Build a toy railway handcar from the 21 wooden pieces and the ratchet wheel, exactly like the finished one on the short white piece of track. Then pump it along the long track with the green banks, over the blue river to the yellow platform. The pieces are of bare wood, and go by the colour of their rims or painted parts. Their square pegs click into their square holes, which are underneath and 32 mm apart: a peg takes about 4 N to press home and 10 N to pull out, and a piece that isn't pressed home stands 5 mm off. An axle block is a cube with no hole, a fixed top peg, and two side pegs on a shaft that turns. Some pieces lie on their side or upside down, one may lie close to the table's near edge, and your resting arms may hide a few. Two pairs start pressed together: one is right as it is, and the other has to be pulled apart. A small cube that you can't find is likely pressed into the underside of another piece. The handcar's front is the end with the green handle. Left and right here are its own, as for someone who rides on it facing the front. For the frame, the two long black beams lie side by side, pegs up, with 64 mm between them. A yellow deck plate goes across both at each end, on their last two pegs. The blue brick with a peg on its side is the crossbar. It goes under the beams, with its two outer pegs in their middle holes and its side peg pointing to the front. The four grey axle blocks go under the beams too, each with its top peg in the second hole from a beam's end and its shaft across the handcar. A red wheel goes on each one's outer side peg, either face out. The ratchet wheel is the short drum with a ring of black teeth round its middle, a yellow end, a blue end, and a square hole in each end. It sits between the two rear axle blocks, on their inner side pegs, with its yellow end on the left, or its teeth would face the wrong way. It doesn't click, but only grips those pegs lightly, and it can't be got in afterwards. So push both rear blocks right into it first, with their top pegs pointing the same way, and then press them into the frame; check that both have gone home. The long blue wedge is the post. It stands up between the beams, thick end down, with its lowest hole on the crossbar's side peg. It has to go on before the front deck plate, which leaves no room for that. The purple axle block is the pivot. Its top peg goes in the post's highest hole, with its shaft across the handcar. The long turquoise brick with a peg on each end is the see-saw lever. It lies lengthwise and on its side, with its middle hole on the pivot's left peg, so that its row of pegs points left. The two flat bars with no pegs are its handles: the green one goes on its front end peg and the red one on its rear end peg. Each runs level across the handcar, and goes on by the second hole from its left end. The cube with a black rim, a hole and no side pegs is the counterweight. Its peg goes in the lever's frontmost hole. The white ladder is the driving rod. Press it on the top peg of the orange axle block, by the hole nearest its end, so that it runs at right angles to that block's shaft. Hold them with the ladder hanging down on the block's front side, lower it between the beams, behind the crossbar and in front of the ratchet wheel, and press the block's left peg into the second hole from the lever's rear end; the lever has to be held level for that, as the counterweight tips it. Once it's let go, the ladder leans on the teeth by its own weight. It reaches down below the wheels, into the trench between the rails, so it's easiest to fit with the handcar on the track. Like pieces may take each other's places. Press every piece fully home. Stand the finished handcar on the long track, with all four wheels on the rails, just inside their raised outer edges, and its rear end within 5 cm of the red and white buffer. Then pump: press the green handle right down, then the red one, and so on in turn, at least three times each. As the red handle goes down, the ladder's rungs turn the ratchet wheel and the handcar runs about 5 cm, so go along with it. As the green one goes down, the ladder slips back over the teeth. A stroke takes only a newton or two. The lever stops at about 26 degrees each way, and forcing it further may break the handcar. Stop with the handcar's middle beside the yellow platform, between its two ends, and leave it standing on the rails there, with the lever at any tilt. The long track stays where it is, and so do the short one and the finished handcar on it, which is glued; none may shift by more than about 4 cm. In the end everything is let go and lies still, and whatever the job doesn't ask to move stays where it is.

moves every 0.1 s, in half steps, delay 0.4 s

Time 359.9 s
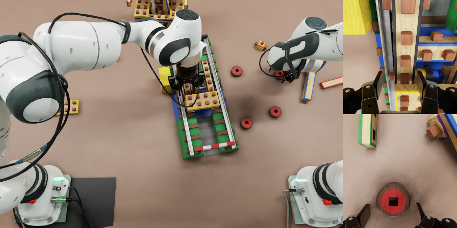C569 R622759396501600499561498421076e620606319 L516735364503597475599501516055e423621320

R516498506 L516514502
R508500500 L514510502
L514504502
L512498502
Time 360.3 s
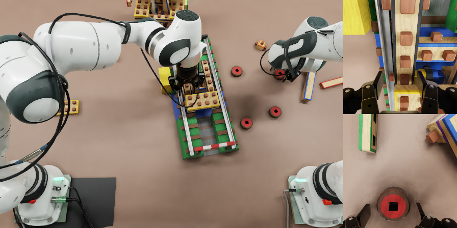C569 R624759398501600501561500420076e618607319 L517736364503597475599501516055e423621320

L510494500
L506494500
L502496498
L498498496
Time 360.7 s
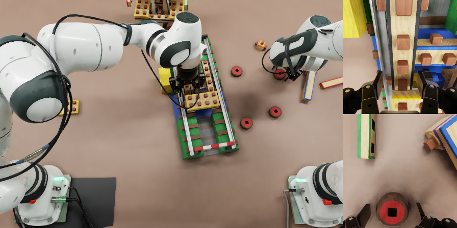C569 R625759399501600500560500420076e617607320 L518738364504597475599500515055e424622321

L496500496
L494500496
L496500498
hold
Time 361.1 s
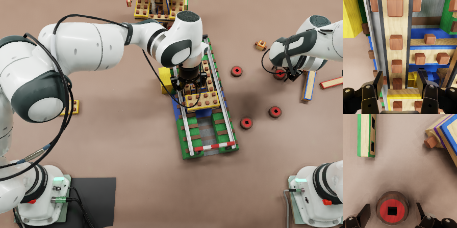C569 R625759398501600500560499420076e617607320 L519737365505597475599499516055e424623321

hold
R502500500500500498460 L498500500500500500460
R500500500500500498460 L498498502500500500460
R500500500500500498460 L498498502500500500460
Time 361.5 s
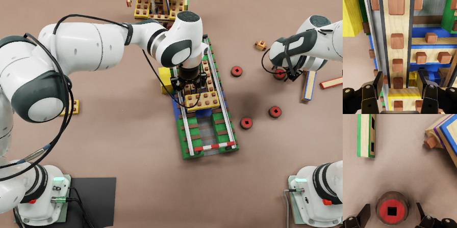C569 R625759398501600500560499420076e617607320 L519738364505596474599499515055e424623321

R500500498500500498460 L498498502500500500463
R502500498500500498460 L500498502500500500468
R502500500500502498460 L500498502500500500468
R502500500500502498460 L500498502500500500468
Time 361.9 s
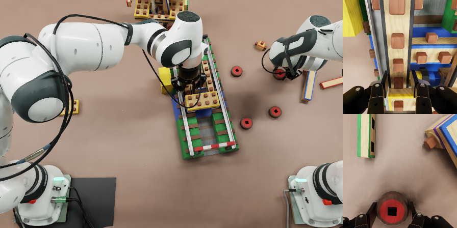C569 R625759398501600500560499420054e617607320 L519738364505596474599499515034e424623321

hold
hold
hold
hold
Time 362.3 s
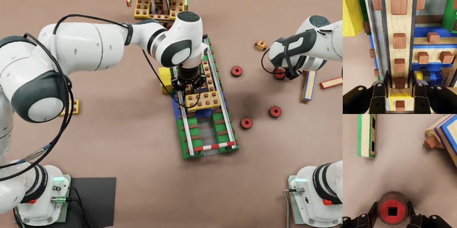C569 R625759398501600500560499420052e617607320 L519738364505596474599499515032e424623321

hold
hold
hold
hold
hold
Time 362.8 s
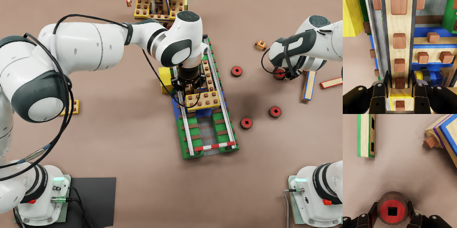C569 R625759398502600500560499420052e617607320 L518738364505596474599499515032e424623321

R502474500 L500474500
R500448500 L500448500
R494422498 L490426512504502494490
R482400496 L476412522508502486490
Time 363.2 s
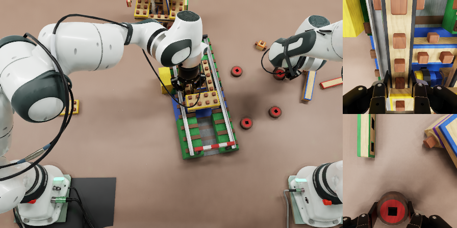C569 R625759398502600500560499420052e617607319 L518738364505596474599499515032e424623321

R466384492500502508490e548444420 L456420534510502478490
R458380488500502510490e558444416 L438434538512502472490
R454388486500500512490 L430456536514500470490
R450394484500500510490 L422468532516500470490
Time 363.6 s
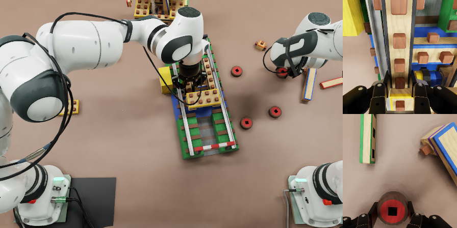C569 R627755399506600500560496420052e617606317 L519733366506596474599498515032e423622321

R452396484500500510490 L422472528518500470490
R456400484500500510490 L428472522518502472490
R466426486500500510490 L424468528520502470490
R476452486498500510490 L420464536520500466490
